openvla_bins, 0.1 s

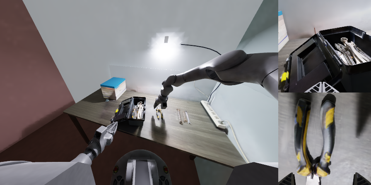R 210 167 847, -1 63 78, -100 -1 -1, 79. L -180 244 609, 25 -23 94, 94 27 -18, 0. Base. Camera 652, 1 -86 -51

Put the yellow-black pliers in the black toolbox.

130 129 130 128 128 128 171 128 128 128 128 128 128 0 128 128 128
